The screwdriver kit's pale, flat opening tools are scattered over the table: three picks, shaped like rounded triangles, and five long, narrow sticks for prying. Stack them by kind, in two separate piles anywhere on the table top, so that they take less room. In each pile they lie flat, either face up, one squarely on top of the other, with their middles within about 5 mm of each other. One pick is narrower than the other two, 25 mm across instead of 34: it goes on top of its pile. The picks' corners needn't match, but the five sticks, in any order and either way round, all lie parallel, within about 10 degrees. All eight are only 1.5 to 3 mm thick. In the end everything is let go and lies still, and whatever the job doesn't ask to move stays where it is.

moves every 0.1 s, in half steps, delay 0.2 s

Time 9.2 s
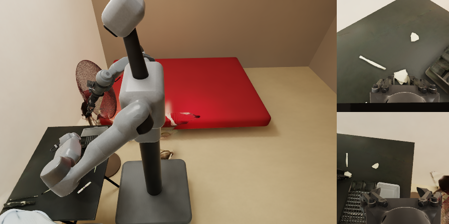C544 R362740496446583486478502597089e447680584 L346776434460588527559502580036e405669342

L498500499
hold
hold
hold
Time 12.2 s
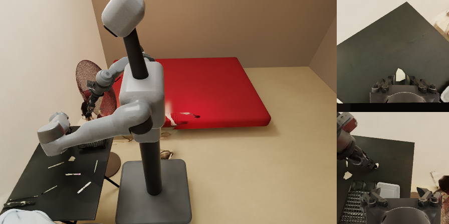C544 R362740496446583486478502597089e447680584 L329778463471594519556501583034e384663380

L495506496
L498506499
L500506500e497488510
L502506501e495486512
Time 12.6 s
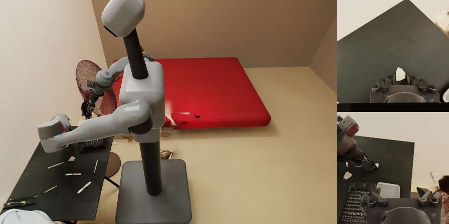C544 R362740496446583486478502597089e447680584 L328779462471594518557502582034e384661382

L503506500
L504506498
L504506498
L504506498
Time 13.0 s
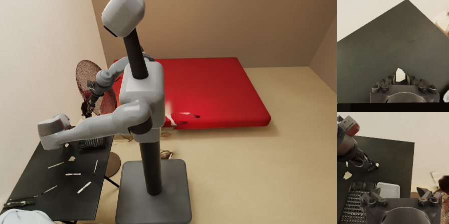C544 R362740496446583486478502597089e447680584 L328779463471594518557502582034e383660384

L504506498
L504506498
L504506498
L504506498
L504506498500500500484
L504506498500500500484
L506506500500500500488
L506504500500500500495
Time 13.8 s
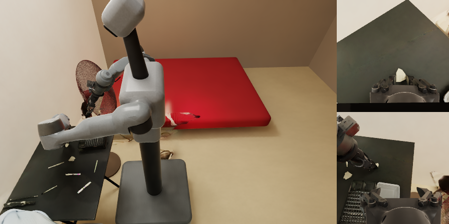C544 R362740496446583486478502597089e447680584 L327779463470594518557502582023e383660384

L506504500498500499495
L504504498
L504504498500500497506
L504504498
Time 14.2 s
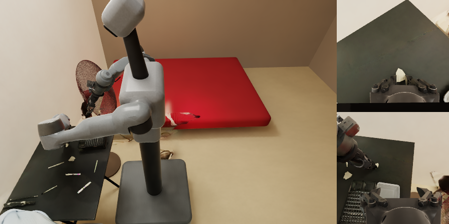C544 R362740496446583486478502597089e447680584 L327779463470594518557502582023e383660384

L504504498
L504504498
L504504498
L503484500
L503464500
L500462494502514501500
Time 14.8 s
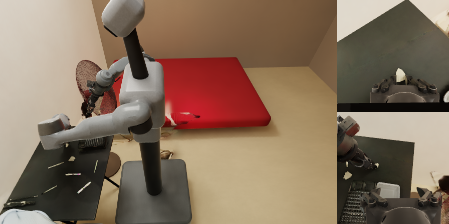C544 R362740496446583486478502597089e447680584 L328779462472594518557501582023e383659383

L494466492502526504500
L499478476499538502500
L504480474500548500500e501446490
L499480467500550500500e501444496
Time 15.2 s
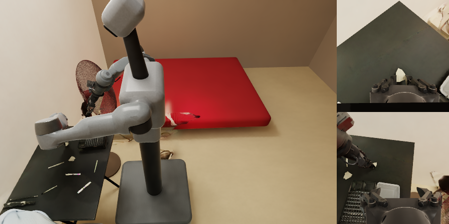C544 R362740496446583486478502597089e447680584 L331774461476594524571500570023e383653380

L497482466499550502500
L498484469502550501500
L498484469502550501500
L496486468500548503500
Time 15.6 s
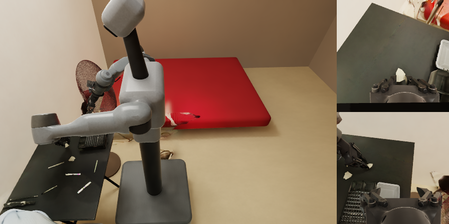C544 R362740496446583486478502597089e447680584 L333772456489594532592498539023e383645380

L496486471500550503500
L499490470500550500500e500506494
L496490471500550500500e501518490
L498492477503548500500
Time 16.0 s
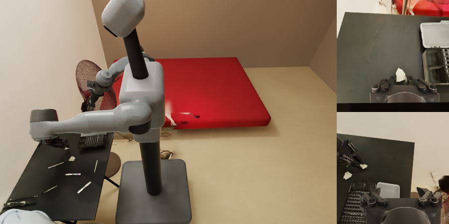C544 R362740496446583486478502597089e447680584 L335770449502594534600498501023e383642380

L501496477503550500500
L501498474502550501500e497524503
L502502473500550500500e498532499
L504500480504550498500
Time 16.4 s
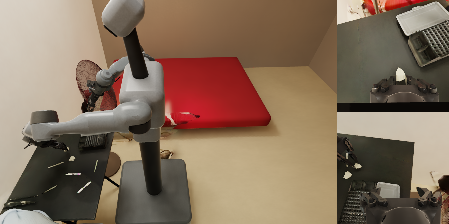C544 R362740496446583486478502597089e447680584 L337770443515594531593497464023e383646381

L500500479503550500500
L502502476502550501500
L504506474500550500500e500536506
L505508473501550498500e500546503
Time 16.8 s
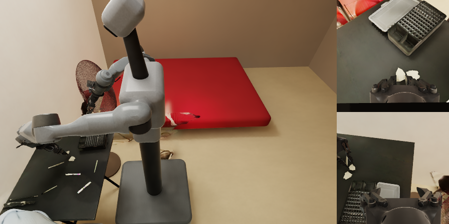C544 R362740496446583486478502597089e447680584 L339770438527593525574496432023e383651383

L505508485505548497500
L499508483503538500500
L499508492502528501500
L499504492500514500500e502520494
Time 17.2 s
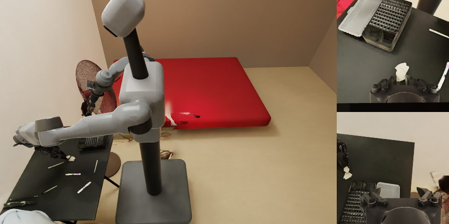C544 R362740496446583486478502597089e447680584 L341773433536592514546496411023e383657385

Le502518491
L496498507
L496498502
L496498502
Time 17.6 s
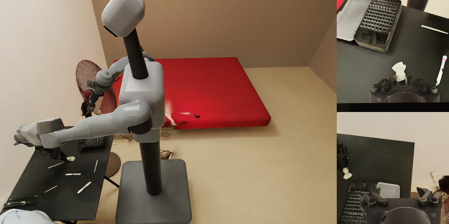C544 R362740496446583486478502597089e447680584 L341773432537592512541495409023e383660385

L497498503
hold
hold
hold
hold
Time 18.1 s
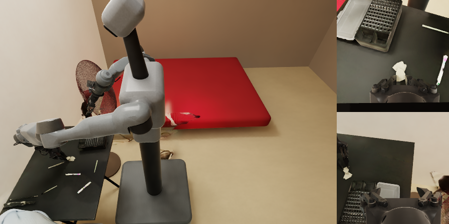C544 R362740496446583486478502597089e447680584 L341773432536592512541496409023e383660385

L516504506
L532508512
L534508513
L523508507e506512474
L510508501e507520477
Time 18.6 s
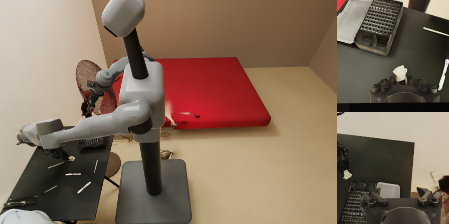C544 R362740496446583486478502597089e447680584 L346775434537592512541496409023e383660383

L509508505
L505504504
hold
hold
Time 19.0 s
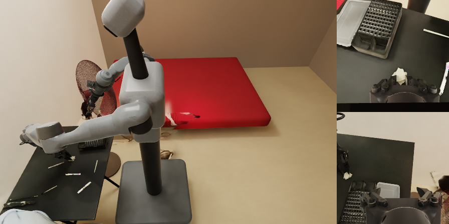C544 R362740496446583486478502597089e447680584 L347776434536592512540496409023e384662381

hold
L501500498500500500514
L501500498500500500512
L500500500502500501509
hold
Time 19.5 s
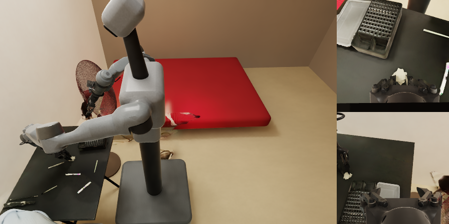C544 R362740496446583486478502597089e447680584 L347776434536592512540496409033e384662381

hold
hold
hold
hold
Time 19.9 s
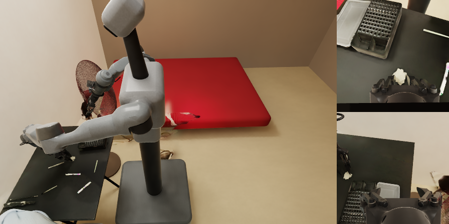C544 R362740496446583486478502597089e447680584 L347776434536592512540497409034e384660379

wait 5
L500480500
L499460502
L514462478496494505500
L532476453494488508500
L559484422491484511500e537464389
L571484411488482514500e551466375
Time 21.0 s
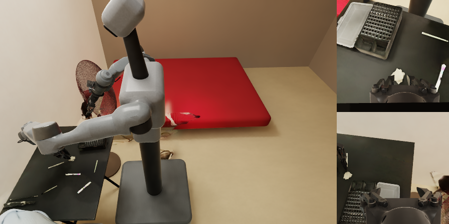C544 R362740496446583486478502597089e447680584 L348769429532594512546496411034e387655370

L579484410488480514500
L578486414490482515500
L579494407488480514500
L579500404488480514500
